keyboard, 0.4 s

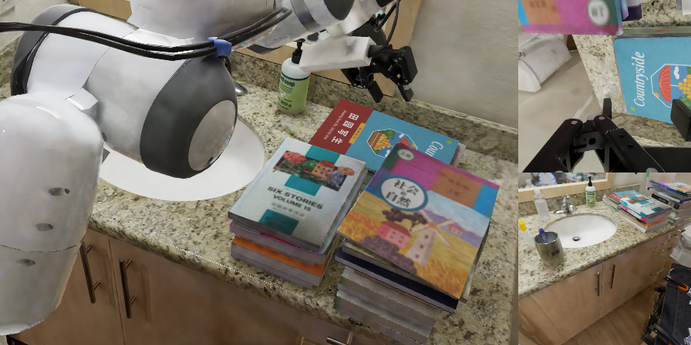R 286 577 832, 58 81 -8, -63 51 58, 60. Camera 813, 6 68 73, 100 -8 0

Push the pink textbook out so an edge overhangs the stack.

> d31 r7 s32 i5 e7 j3
